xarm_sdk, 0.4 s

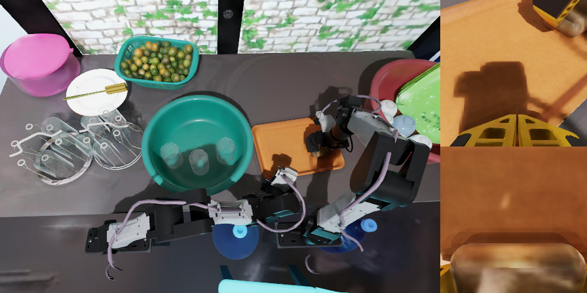R 306 -407 22, 8 2 -100, 13 -99 -1, 75. L 198 -247 28, 78 -48 -40, -52 -85 1, 0. Camera -24 -17 823, 39 -1 -92, -3 -100 0
right.set_servo_cartesian([306.3, -407.1, 21.7, -179.4, -4.5, 7.4])
right.set_gripper_position(674)
left.set_servo_cartesian([198.5, -246.7, 28.2, 178.9, -66.4, -30.6])
left.set_gripper_position(0)

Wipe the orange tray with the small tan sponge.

right.set_servo_cartesian([262.4, -401.0, 19.1, -179.4, -3.1, 8.2])
right.set_gripper_position(303)
left.set_servo_cartesian([193.7, -237.5, 0.2, 184.1, -63.1, -36.2])
